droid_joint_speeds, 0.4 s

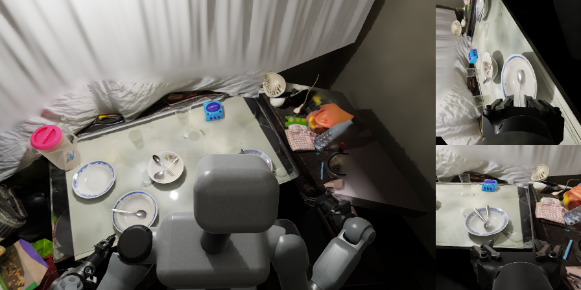R joints 84 -74 -85 117 3 -29 -79, 298 -455 227, 76 29 -58, 37 -93 2, 89. L joints 148 -65 -72 -109 69 -35 -25, 113 440 139, 77 -28 -57, -54 19 -82, 24. Camera -142 9 1372, 51 -3 -86, -2 -100 3

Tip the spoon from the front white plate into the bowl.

[0.00, 0.00, 0.00, 0.00, 0.00, 0.00, 0.00, 0.00, 0.02, 0.20, 0.17, 0.05, -0.08, 0.23, -0.03, 0.66]
